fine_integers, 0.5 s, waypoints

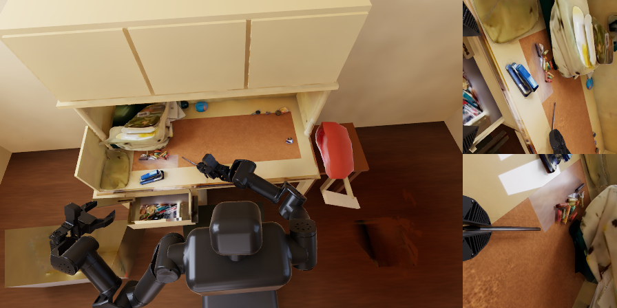R 506 162 33, 49 67 -56, 81 -58 1, 6. L 262 550 214, 71 -39 -58, -48 -88 1, 94. Camera -100 8 1306, 46 -2 -89, -8 -100 -2
50616,16187,3293,-21838,-11223,-11627,585,26234,54954,21371,25226,-6333,12961,9440

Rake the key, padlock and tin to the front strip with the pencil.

58163,4603,4202,-23745,-8433,-12793,0,26234,54954,21371,25226,-6333,12961,9440
